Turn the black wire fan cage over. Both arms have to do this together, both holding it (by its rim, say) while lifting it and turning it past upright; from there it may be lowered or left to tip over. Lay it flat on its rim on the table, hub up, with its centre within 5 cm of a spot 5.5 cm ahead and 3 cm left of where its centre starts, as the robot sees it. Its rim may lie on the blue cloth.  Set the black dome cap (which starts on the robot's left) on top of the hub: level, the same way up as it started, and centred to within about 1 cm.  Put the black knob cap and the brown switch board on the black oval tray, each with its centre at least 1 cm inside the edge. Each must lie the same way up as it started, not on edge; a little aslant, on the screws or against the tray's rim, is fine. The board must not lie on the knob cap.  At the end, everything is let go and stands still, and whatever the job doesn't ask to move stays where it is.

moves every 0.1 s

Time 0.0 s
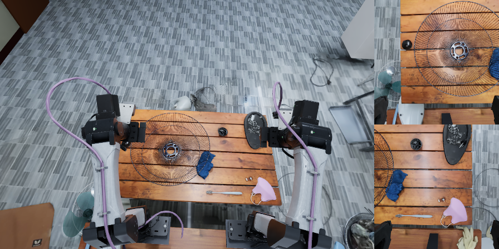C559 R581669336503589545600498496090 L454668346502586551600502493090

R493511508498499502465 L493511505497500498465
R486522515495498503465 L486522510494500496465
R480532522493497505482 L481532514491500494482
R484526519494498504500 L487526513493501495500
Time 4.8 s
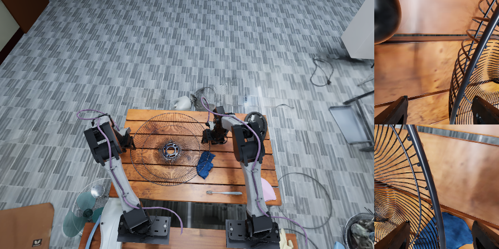C559 R529760377465593498593536511055 L428763370537592491593463507055

R494507494496500502500 L512507491495499495500
R495506494496500502500 L512506490495499495500
R495505494496500502500 L512506490495499494500
R495506494496500502500 L512506489494499494500
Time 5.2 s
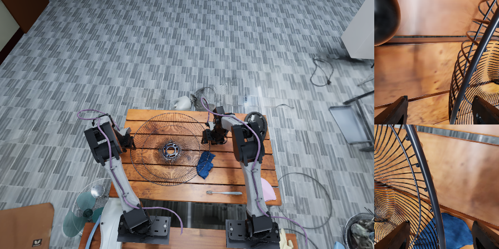C559 R529761377464593498593536511055 L429763370537592491593464507055

R495506494496500502500 L511505490495499494500
R495505494496500502500 L511505490494499495500
R495505495496500502500 L511505490495499495500
R495505494496500502500 L511504490495499495500
R495505495496500502500 L511504490495499495500
R495506494496500502500 L511504490495499495500
R495506494496500502500 L511504490495499495500
R495505494496500502500 L511504490495499495500
R495505494496500502500 L511504490495499495500
R495506494496500502500 L511504490495499495500
R495506494496500502500 L510504491495499495500
R495506494496500502500 L508503492495499496500
R495506494496500501500 L506501494496499497500
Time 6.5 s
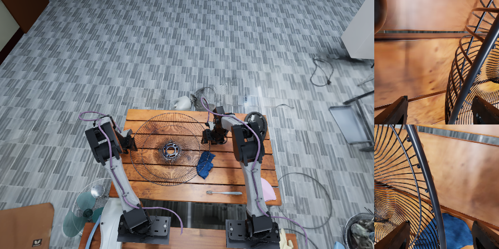C559 R529761378464593498593536511055 L431765368540591489592461508055

R495506494496500501500 L503499496498499498500
R496504494497500501500 L502498498
R496502495497500501500 L502498498
R497502495 L502498498
R497502495 L502498498
R496502495 L501498498
R496502495 L501498498
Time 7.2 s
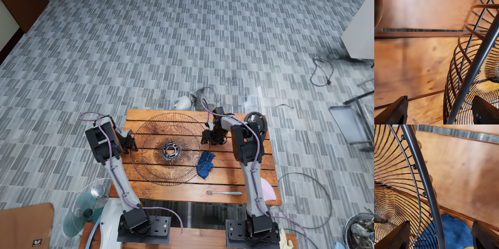C559 R529761377464593497593536511055 L431765368541590488591460509055

R496502496498500501460 L501498498499500499460
R497502495497500501460 L501498498499500499460
R497502495497500501464 L501498498499500499465
R497502495497500501483 L499499498499500500484
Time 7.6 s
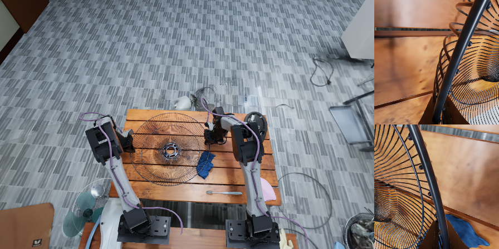C559 R528761377462593497592538511003 L433764368544589488590457510003

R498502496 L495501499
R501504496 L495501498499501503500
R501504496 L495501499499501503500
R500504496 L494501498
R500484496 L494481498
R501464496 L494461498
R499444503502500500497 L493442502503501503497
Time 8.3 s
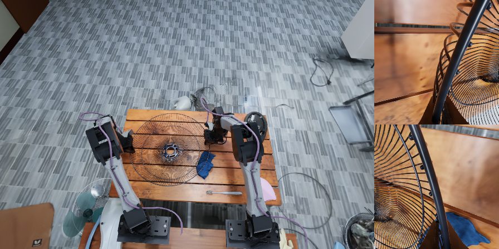C559 R528760376463593495592538510003 L433763367543589486590458511003

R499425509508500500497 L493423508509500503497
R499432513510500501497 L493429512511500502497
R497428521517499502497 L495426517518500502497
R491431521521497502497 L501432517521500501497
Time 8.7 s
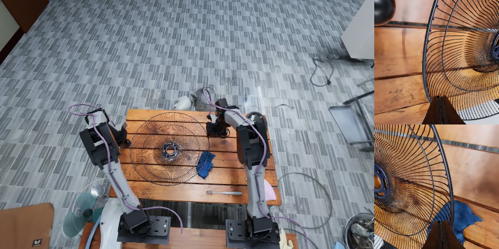C559 R529743380463593504592536512000 L429746369540592496591461509000

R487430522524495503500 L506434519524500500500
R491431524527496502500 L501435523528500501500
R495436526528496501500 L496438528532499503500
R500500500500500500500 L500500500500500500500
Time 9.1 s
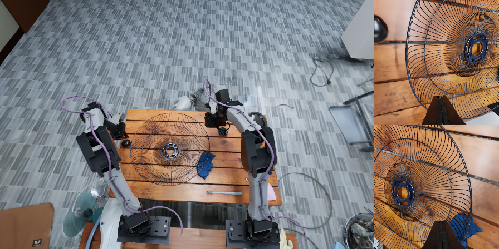C559 R526725387460588524591535523000 L432730374540591514591459502000

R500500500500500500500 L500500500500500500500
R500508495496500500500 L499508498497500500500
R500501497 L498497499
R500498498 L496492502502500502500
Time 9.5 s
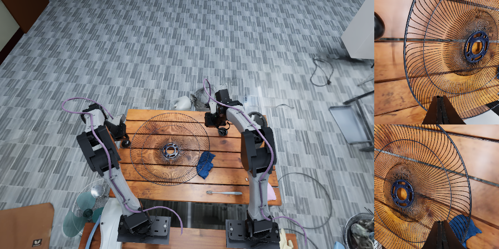C559 R526727387460589523591535523000 L432733372542590511591458503000

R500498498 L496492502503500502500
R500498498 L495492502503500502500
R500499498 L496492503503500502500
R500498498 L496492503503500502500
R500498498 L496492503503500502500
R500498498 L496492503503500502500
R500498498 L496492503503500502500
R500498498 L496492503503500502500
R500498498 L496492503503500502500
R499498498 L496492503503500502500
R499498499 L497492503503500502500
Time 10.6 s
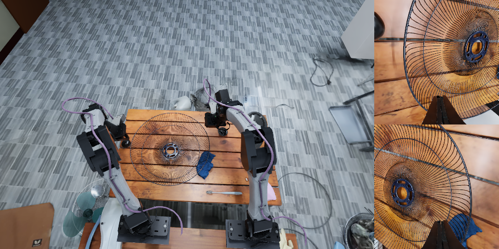C559 R526727386460589522591535522000 L432733372542590511591458503000

R499498499 L497492503502500502500
R500498500 L497492503502500502500
R506511493495500499540 L491503501498501502540
R512523487489501499540 L484514500493501502540
R511523487489500499540 L485515500493502502540
R512534485486500499516 L486530495489502501516
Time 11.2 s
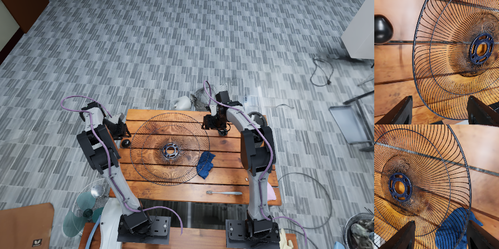C559 R528731383461591515591536519050 L429735374540591508591460504051

R513539484484500498508 L490537489486503500508
R509530488488500499500 L492529492489503500500
R506532488487499499500 L494532492488503500500
R504535488486499499500 L497533490486503500500
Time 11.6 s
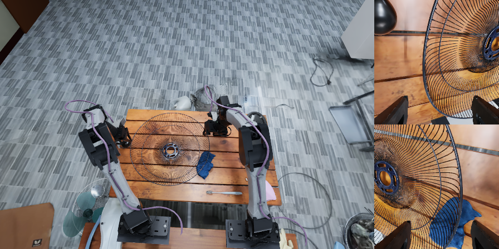C559 R530741380462593503592537513054 L427744372540592498591460507054

R502528491488499499500 L498527492489503500500
R501532489491499499500 L502530490491502500500
R500529489495499500500 L505527489494501500500
R498528492 L506528492496501500500
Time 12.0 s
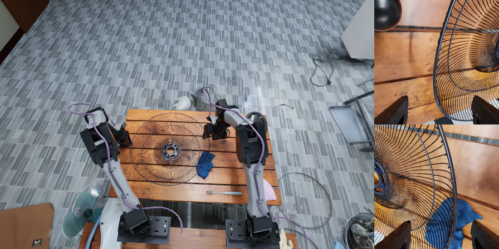C559 R530748378463593497592537510054 L427751370540591491592461509054

R498525492 L506525494497501500500
R497526493 L506524496
R496524494 L506523496
R495522495 L506523496
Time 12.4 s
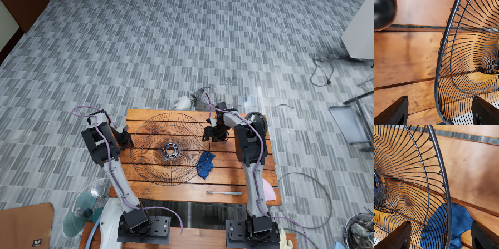C559 R530753378463593497592537511054 L428755369540591491592461508054

R495522493 L505521497
R494520492 L505520497
R494519492 L506520495
R494519492 L506520494497500499500
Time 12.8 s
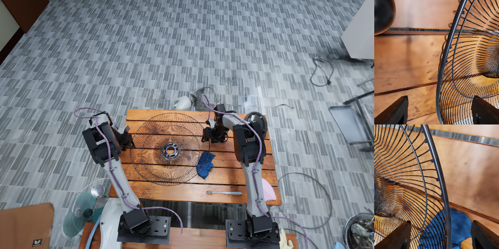C559 R529756378463593497592537511054 L429757369539592492592461508054

R494519492497500500500 L506520494497500499500
R495517491497500500500 L505518495497500499500
R497515491497500500500 L505515496497500499500
R498512491497500500500 L505513496497500499500
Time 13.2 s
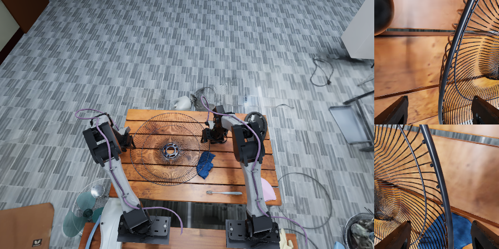C559 R528759378463593498592537511054 L429759369539591491592461508054

R498511492497500500500 L505512496497500499500
R498511492496500500500 L505512496497500499500
R498511491496500500500 L504512495497500499500
R499510491496500500500 L504511495497500499500
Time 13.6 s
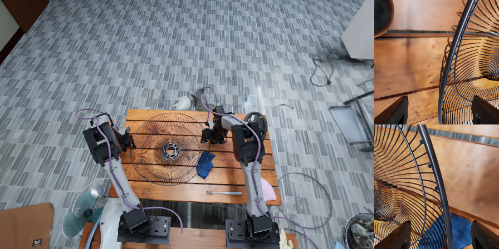C559 R528759378462593498592538511054 L429760369539592492592461507054

R498509492497500500500 L505511494496500499500
R498509492497500500500 L505511494496500499500
R498509492497500500500 L505511494496500499500
R499509492497500500500 L504511494496500499500
R499509492497500500500 L504511494496500499500
R499508492497499499500 L504511494496500499500
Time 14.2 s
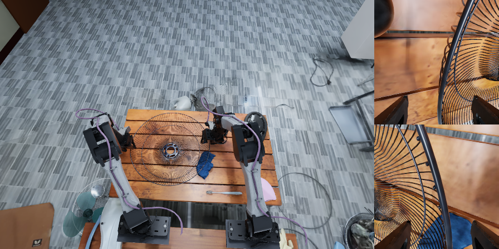C559 R528760377462593498592538510054 L430760369539592492592461507054

R499507493 L504511494496500499500
R498507494 L504511494497500499500
R499507494 L504510495497500499500
R499507494 L502506497
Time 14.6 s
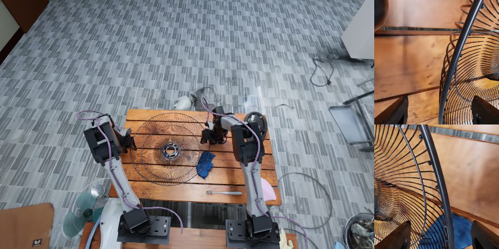C559 R528760377462593497592538511054 L430762368540591490592461508054

R500507494 L501503499
R500507495 L500502499
R500507494 L500502499
R500506494 L500502499
R500506494 L500502499
R500506494 L500502499
R500506494 L500502499
R500506494
R500506495
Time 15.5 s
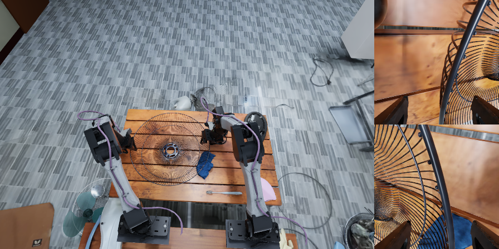C559 R528760377463593497592538511054 L431762368540591489591461509054

R500505496
R500503497
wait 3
R501500499499500500500 L501503500
R501501498 L502505499498500499500
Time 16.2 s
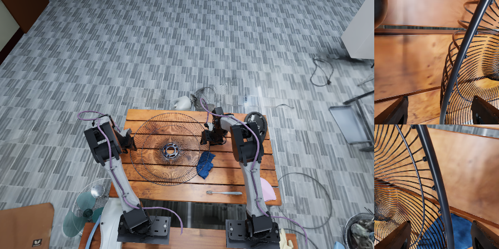C559 R527761376463593496592538510054 L431763368540591489591461509054

R502500498498500500500 L503508498
R502501498 L503507499
R502500498498500500460 L502503500499500499460
R501500500498500500460 L501499501500500500460
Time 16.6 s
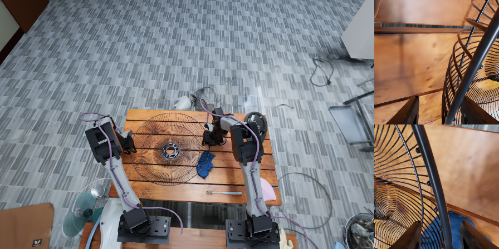C559 R528762375463593494592537510025 L432765367541590487591460510026

R501498501499500500465 L500499502500500500464
R501498502500500500485 L499499502500500500484
R501497504 L496500502
R503497505 L495501501
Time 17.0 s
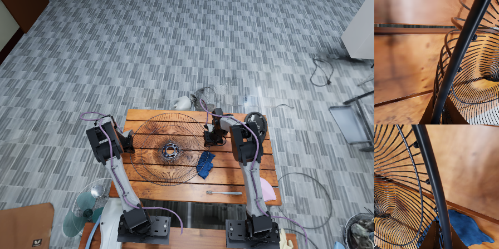C559 R527762375462592493592538510003 L433764367542590486591459510003

R503497505 L495501501
R503497505 L495501501
R503497505 L496501501
R503497505 L496501501
R503497505 L496501501
R502498505 L496501501
R501498504 L496501501
R501498503 L496500501
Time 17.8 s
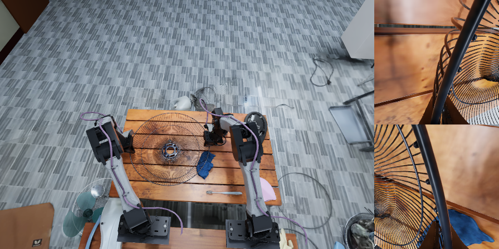C559 R527762375463592493592538510003 L433764367542590486591459510003

R501498503 L496500501
R501498503 L496500501
R501498503 L496500501
R501498503 L496500501
R501498503 L497500501
R501498503 L497500501
R500498503 L497501501
R500498503 L497500501
R500498503 L497500501
R500499502 L497500501
R500499502 L497500501
R500499502 L497500501
R500499502 L497500500
R500499502 L497500501
R500499502 L498500501
R500499502 L497500501
R500499502 L497500501
L498500501
L498500500
R500482500 L498480500
R499466500 L498459500
R498446506505500501497 L497440504505499501497
R497427512509500501497 L496421509510499502497
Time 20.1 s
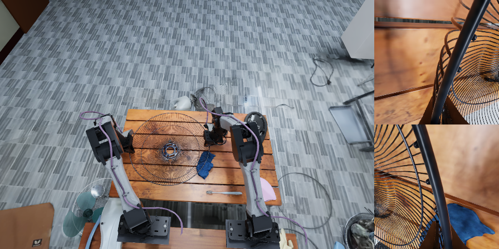C559 R527758374463593492592538510003 L433761367542589485591459510003

R497434514510500501497 L495428511511499502497
R496431520517499502497 L495427514517498502497
R497435520520499502497 L496433514521498502497
R498434522524498502497 L497434515525498502497
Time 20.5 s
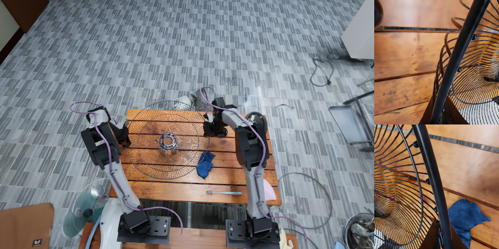C559 R526742379462592502591537515003 L432745371541591496591459506003

R498431525528498502497 L496431520529497503497
R497431531531498503497 L495431526532497503497
R496432534532498503497 L495434529534497503497
R496435535533498503497 L494439530534497503497
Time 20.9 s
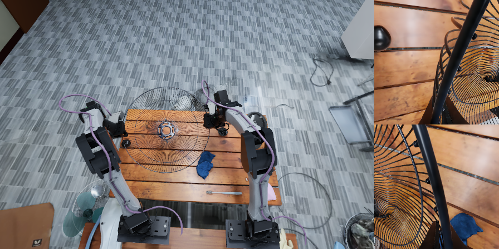C559 R525724385460588525590534527003 L431728375539590521592460498003

R495437535533498503497 L494441531535497503497
R495438536535498503497 L495442532535497503497
R495435539536498503497 L494441535537497503497
R495434540538498504497 L494440537539497503497
